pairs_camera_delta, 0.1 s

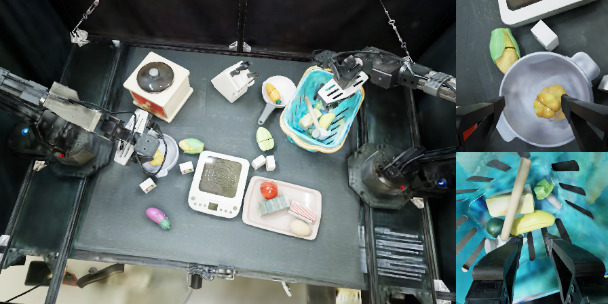R 313 -140 890, -4 34 94, 84 -49 22, 27. L -212 -16 853, 47 27 84, -40 91 -7, 61. Camera 877, 2 -36 -93

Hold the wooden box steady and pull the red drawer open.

R: position x=-4 y=-18 z=-33 rotation rx=+3.1 ry=-3.3 rz=-0.5 grip=-1 | L: position x=+0 y=-6 z=-8 rotation rx=+1.7 ry=-0.4 rz=+3.7
